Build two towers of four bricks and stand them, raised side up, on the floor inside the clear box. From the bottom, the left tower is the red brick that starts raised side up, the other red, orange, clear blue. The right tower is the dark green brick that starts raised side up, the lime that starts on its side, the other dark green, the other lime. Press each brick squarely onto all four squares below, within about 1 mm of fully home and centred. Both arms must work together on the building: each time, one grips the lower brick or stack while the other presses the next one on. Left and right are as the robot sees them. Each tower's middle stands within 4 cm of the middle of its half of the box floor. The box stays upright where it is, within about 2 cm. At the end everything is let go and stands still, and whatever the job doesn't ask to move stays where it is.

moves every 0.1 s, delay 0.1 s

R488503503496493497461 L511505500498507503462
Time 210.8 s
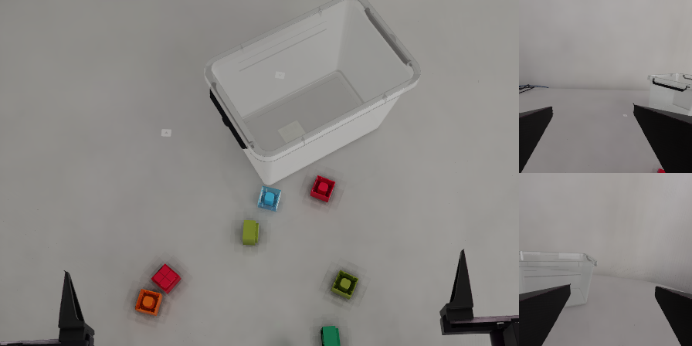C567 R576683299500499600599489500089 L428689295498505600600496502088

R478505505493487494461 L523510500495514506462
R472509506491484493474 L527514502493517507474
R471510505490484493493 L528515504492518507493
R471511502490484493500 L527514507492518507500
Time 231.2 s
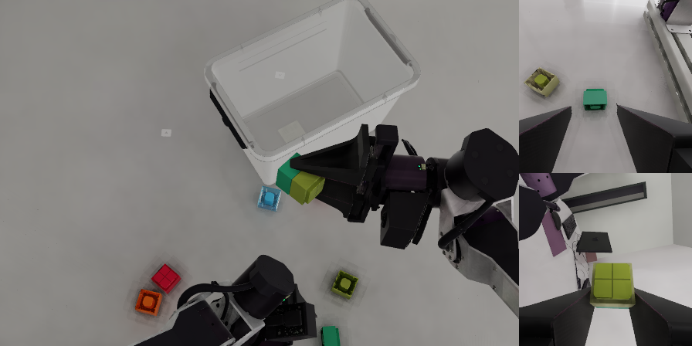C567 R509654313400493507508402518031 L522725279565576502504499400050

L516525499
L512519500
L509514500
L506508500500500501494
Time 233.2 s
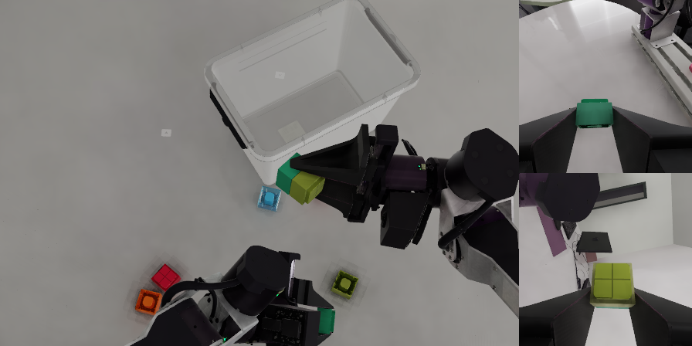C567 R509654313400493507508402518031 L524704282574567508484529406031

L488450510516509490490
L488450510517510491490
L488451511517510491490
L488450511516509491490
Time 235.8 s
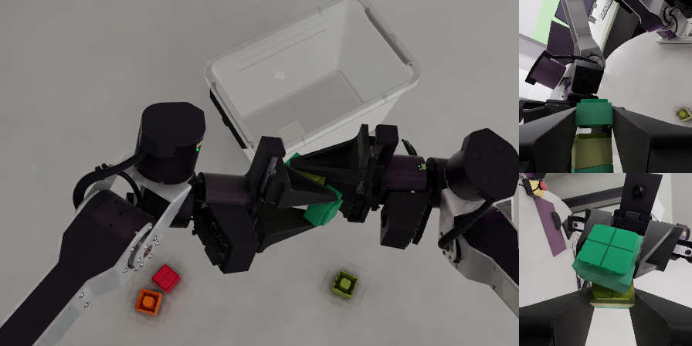C567 R509654313400493507508402519031 L521654302594533504472587459031

L499508497503499497490
L500508499507499493490
L501507501509499490490
L502506502509498490490
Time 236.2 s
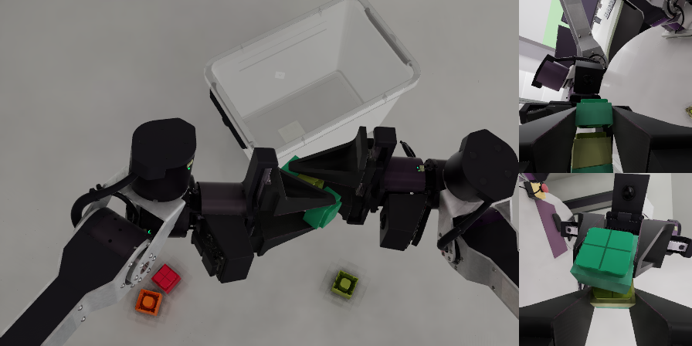C567 R509654312400494506507402519031 L521654302597524507479592467031

L503501504509498490490
L503496505509498491490
L502498504506499495490
L501501502
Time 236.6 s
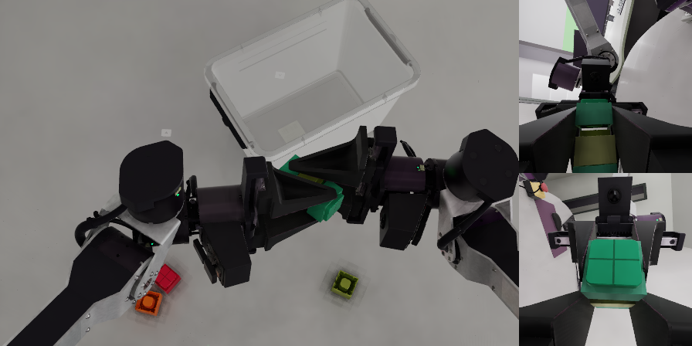C567 R509654312400493506508402518031 L522653304599510511492598479031

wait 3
L500500500
L500499501
L499500504
L498501507
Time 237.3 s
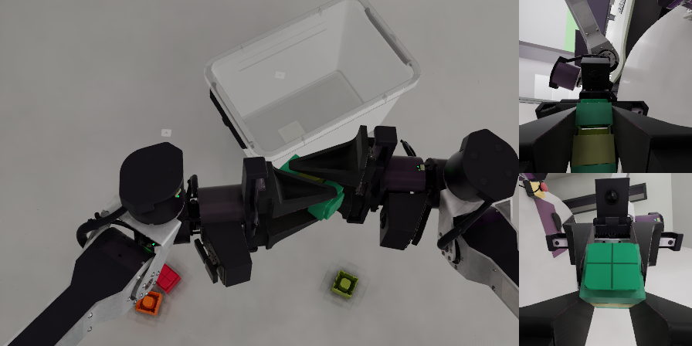C567 R509654312400493506508402518031 L522653304599510512493598480031

L497502507499499500490
L496502508
L495502506
L494502506499498501490
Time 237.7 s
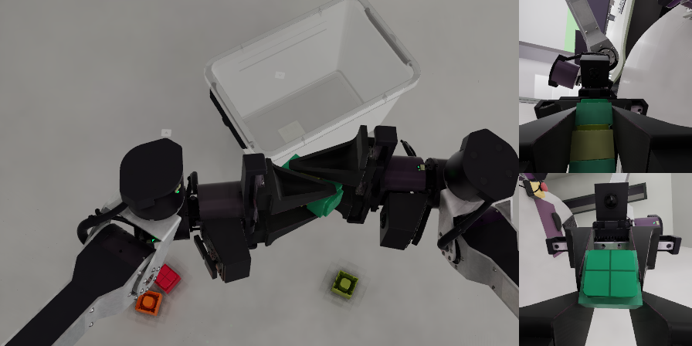C567 R509654312400493506508402519031 L522653305599510511493598480031

L493501506
L492500505499497500490
L491501507499497501490
L490502509499497501490
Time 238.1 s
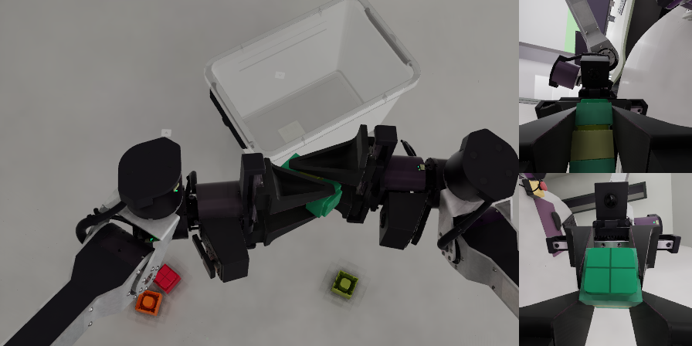C567 R509654313400493507508402519031 L521653305599509511493598480031

L491503513499496501490
L493504516499496501490
L494504518498496501490
L494506520498495501490
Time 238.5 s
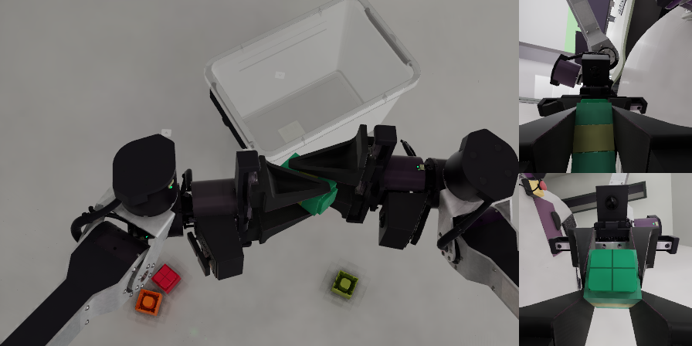C567 R509654313401493508508402519031 L520653306599509510493598480031

R499500497 L493507519498495501490
R499500496 L492507519498494501490
R499500496 L494504513499495501490
R499500496 L496503508500495501490
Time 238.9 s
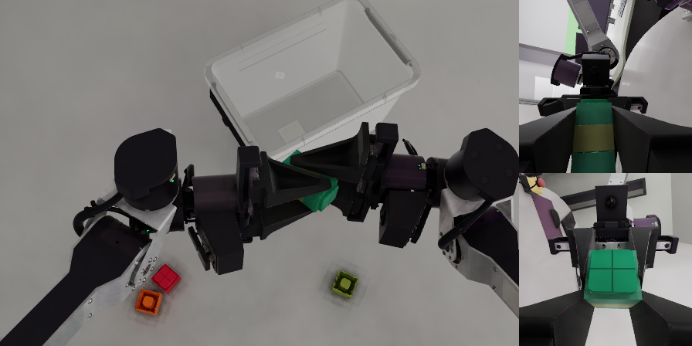C567 R509654314401493509508402519031 L520653307599509509493598480031

R499500496 L497502504500496501490
R499500495 L497501503500497501490
R499499496 L498501501
R498500497 L499500499
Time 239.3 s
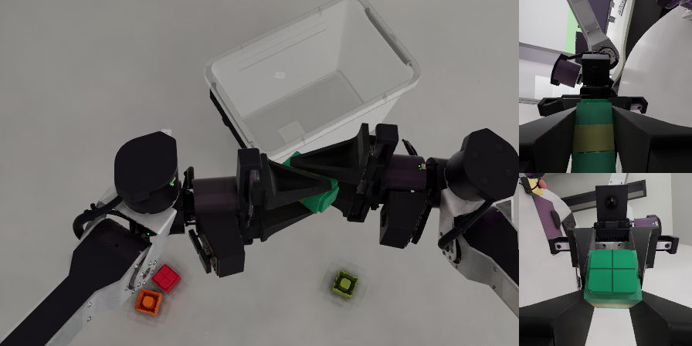C567 R509654313401493508508402519031 L521653306599509510493598480031

R499500498 L500500497500499500490
R499500498 L501499495
L502499495
L501500497
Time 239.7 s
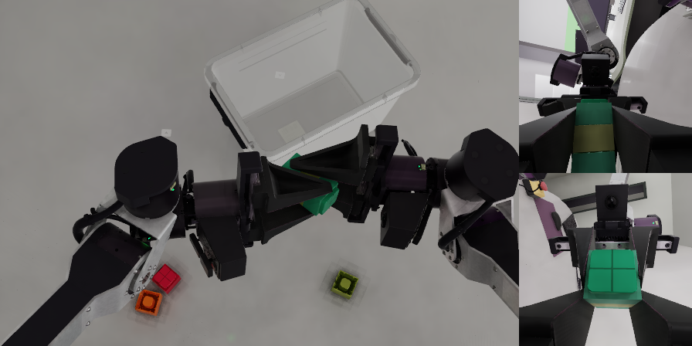C567 R509654313400493507508402519031 L521653306599509512493598480031

L500500498
hold
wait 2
L500499499500501500514
L500499499500501500514
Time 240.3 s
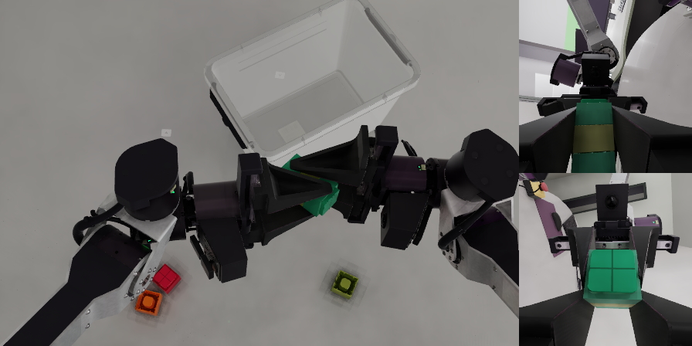C567 R509654312400493506508402519031 L521653305599510512493598480031

L500499499500500500512
hold
hold
hold
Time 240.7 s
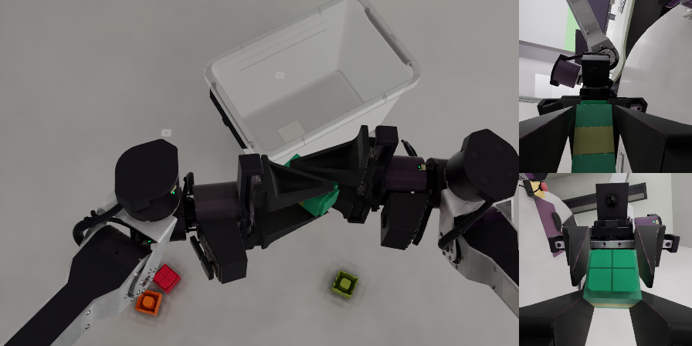C567 R509654312400493506508402518031 L521653305599509512493598480043

hold
L485503499498499500507
L471506497496497499507
L468506498496495499500
L474512498493491499500
L480520497487488499500
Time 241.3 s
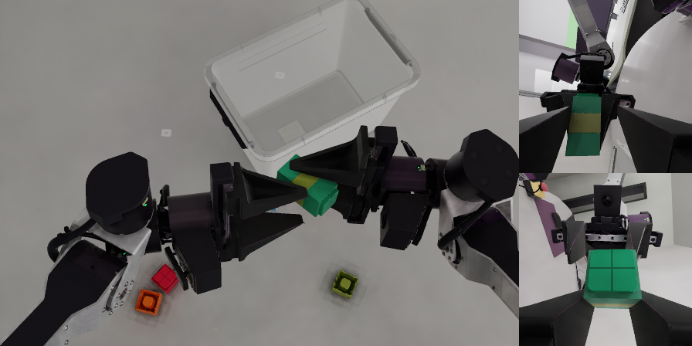C567 R509654312400494506508402519031 L513655303598509515495597474050

L484528495485486499500
L487529494486486498500
L491528493486487498500
L493529492486488498500
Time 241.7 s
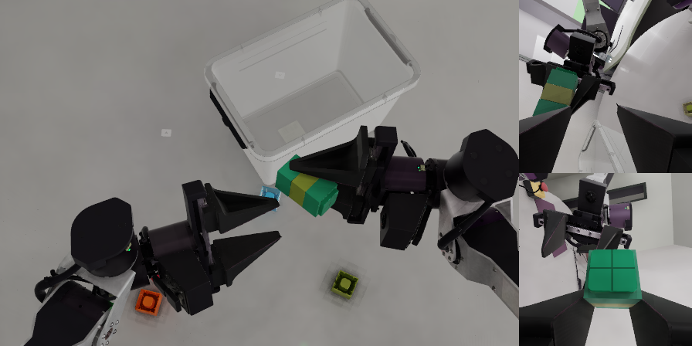C567 R509654312400494506508402519031 L507665303594512533505589454050

L495529493486487498500
L496529493486487499500
L498529492486488499500
L499528492486488498500
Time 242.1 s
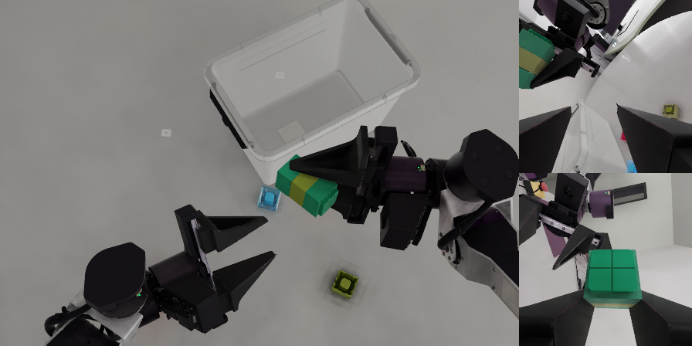C567 R509654312400494506508402519031 L504677301586517547518577439050

L501529492486488498500
L503530491486488499500
L506530491485488499500
L509531491485489499500
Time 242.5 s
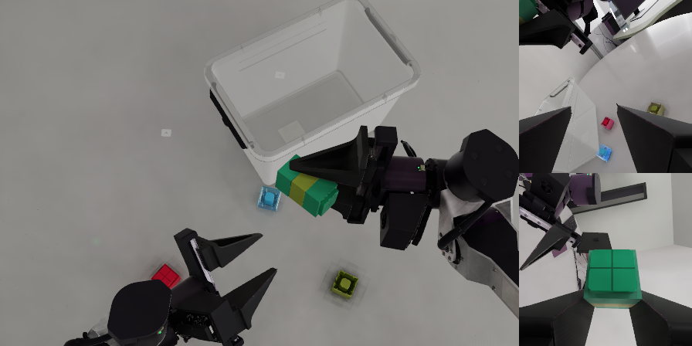C567 R509654312400494506508402519031 L504687299577525559534562429050

L512530492485489499500
L514530492485488499500
L518528491485488500500
L521526491485489500500
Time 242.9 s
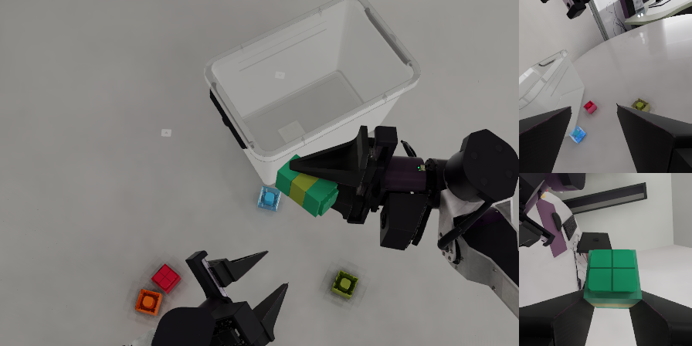C567 R509654312400494506508402519031 L507698297566535566551544426050

L523524492485489500500
L524523493485489500500
L525521493486489500500
L525520493486488500500
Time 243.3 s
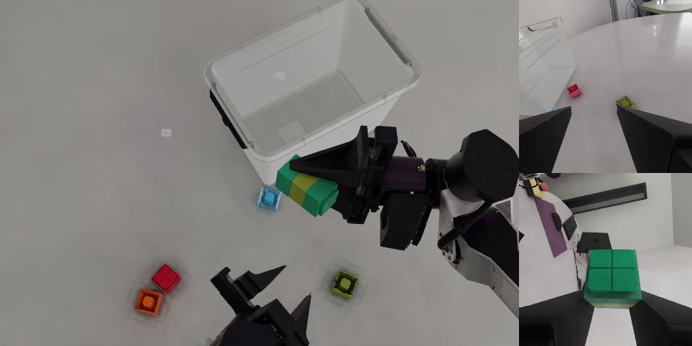C567 R509654312400494506508402519031 L515707295555548568565526429050

L526521494485488499500
L526521495485488499500
L523522496486488500500
L520520497488490500500
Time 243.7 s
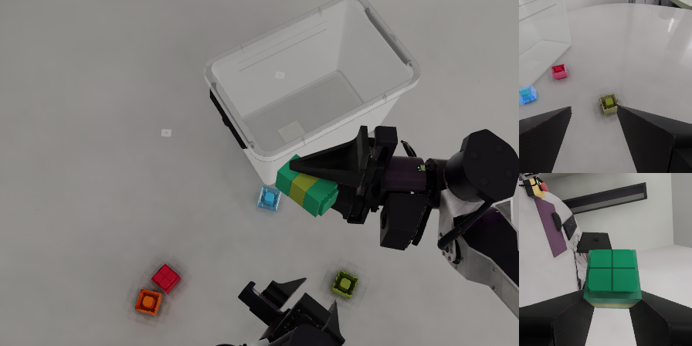C567 R509654312400494506508402519031 L522714293546559566577511437050

L515516498492493501500
L511514501495495501500
L508513502496497500500
L506513502497498500500
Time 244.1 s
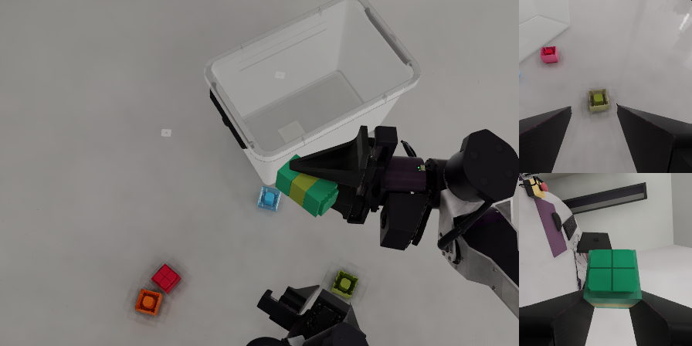C567 R509654312400493506508402519031 L528720292539568563584502445050

L504511502497498501500
L504510502497498500500
L504509502
L504509502498498500500
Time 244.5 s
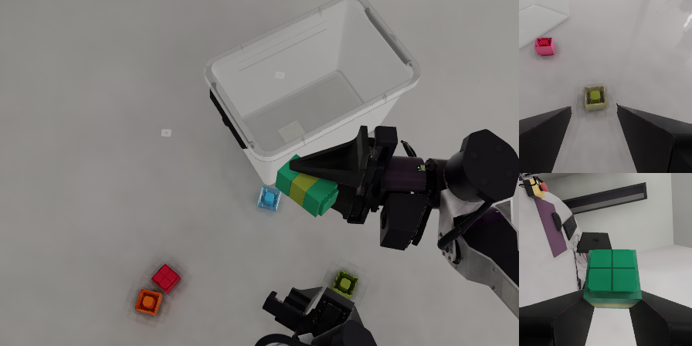C567 R509654312400493506508402519031 L529724292537570561585500448050

L504508501498498500500
L503505501
L501503501
L501502501
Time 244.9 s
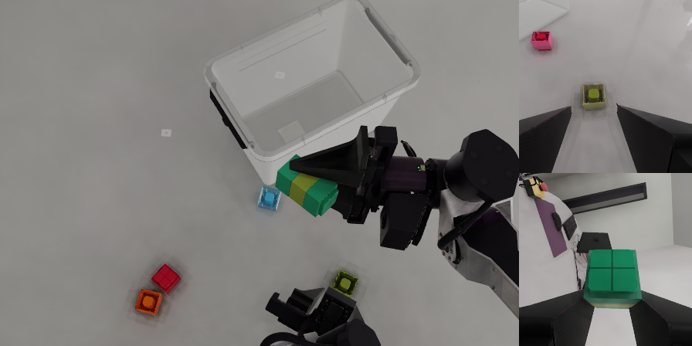C567 R509654312400493506508402519031 L530726293536571561586499449050

hold
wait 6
L504508507500498500500
L507516514500496500500
L508521517500495500500
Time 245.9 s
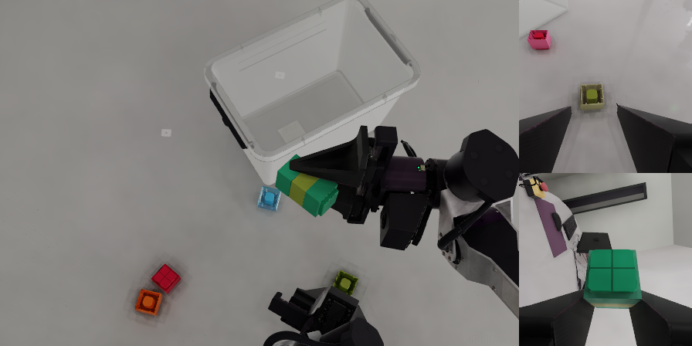C567 R509654312400493506508402519031 L532728293536571561587499450050

L507521517500495500500
L506515514500497501500
L505511511
L503506507501499500493
